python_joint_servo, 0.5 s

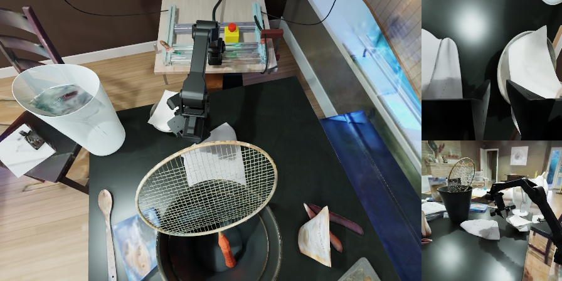R joints -8 130 113 -81 22 44, 396 -119 93, -18 -35 -92, -74 -57 36, 23. Camera 826 -6 834, -44 -2 -90, 1 100 -2
arm.servo_j([-0.139, 2.273, 1.978, -1.422, 0.378, 0.767])
arm.gripper.move(0.023)

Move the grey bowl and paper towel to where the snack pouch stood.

arm.servo_j([-0.176, 2.269, 1.811, -1.246, 0.390, 0.729])
